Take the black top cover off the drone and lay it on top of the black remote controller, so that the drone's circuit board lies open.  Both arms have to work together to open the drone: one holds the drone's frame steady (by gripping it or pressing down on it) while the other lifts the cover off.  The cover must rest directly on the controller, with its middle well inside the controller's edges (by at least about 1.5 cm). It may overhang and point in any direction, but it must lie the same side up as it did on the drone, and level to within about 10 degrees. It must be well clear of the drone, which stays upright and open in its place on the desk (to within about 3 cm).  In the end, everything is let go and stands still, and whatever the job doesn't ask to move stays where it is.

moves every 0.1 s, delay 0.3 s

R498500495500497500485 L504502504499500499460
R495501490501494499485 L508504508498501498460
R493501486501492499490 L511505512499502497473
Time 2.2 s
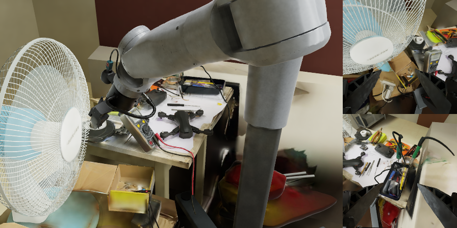C529 R550609578444583502499498600082e646515548 L462609426455582535561499579082e534523347

R493501485501492499500 L511505512499501497492
R493501486501493499500 L511505512498501498500
R495501489501495499500 L508503510
R495501489501494499500 L508503509499501498500
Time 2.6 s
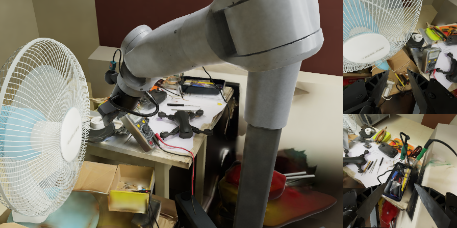C529 R548609574445583498490496599068e645515549 L466611428458584533561500579042e532525347

R495501488501493498500 L509504509498500497500
R494502486501493498500 L511504513499501497500
R493502485501492499500 L511504513499502498500
R493501485501492499500 L511505512498502498500
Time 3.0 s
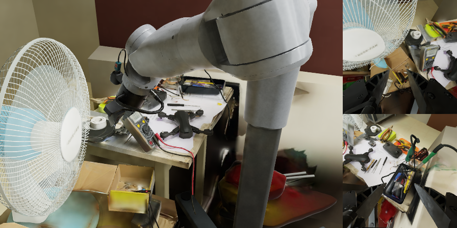C529 R546609570446584495482495598068e643515551 L469613431460587530561500579041e530528347

R495501489500495499500 L508503509
R496501489500495499500 L508503510500501498500
R495501488501493499500 L509504509499500498500
R493501486501492499500 L511505512498501497500
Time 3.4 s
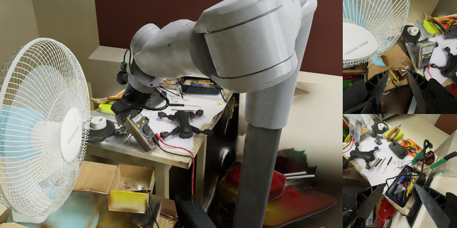C529 R543610565448585491473494596068e642516553 L473614435463588529563500578041e527533349

R493501486501492499500 L511505512498502497500
R494501485501492499500 L510504513499501498500
R496501489501495499500 L507502510
R495501489500495499500 L509503510499501498500
